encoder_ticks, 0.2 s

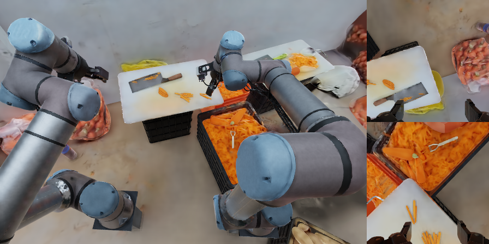R joints 95 -88 106 -119 -86 -58, 519 -104 600, 18 10 -98, -89 44 -12, 69. L joints 72 -125 113 -103 -81 -14, 381 365 778, 47 1 -89, 1 100 2, 88. Camera -134 13 1310, 54 2 -84, 4 -100 1
3130,1046,3257,697,1075,1388,69,2868,621,3332,871,1128,1885,88

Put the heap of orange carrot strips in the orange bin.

3238,1232,3125,700,1037,1260,70,2868,621,3332,871,1128,1885,88
